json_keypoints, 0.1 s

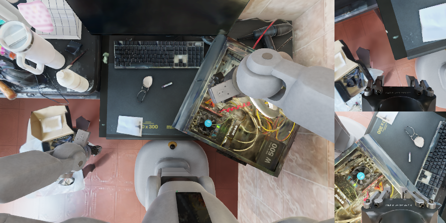R 408 -92 283, 6 13 -99, 91 41 11, 23. L 184 392 40, 3 7 -100, -30 -95 -8, 53. Camera 295 74 971, 5 -2 -100, 2 -100 2
{"right": {"points": [401.6, -107.7, 401.8, 388.9, -100.8, 280.7, 427.8, -83.2, 285.3]}, "left": {"points": [180.3, 383.1, 159.7, 173.1, 357.1, 37.2, 195.2, 426.6, 43.0]}}

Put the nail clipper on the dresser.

{"right": {"points": [401.7, -107.7, 401.8, 388.8, -100.9, 280.7, 428.3, -83.0, 285.3]}, "left": {"points": [200.1, 354.0, 172.8, 193.4, 327.5, 50.2, 216.9, 397.7, 56.3]}}
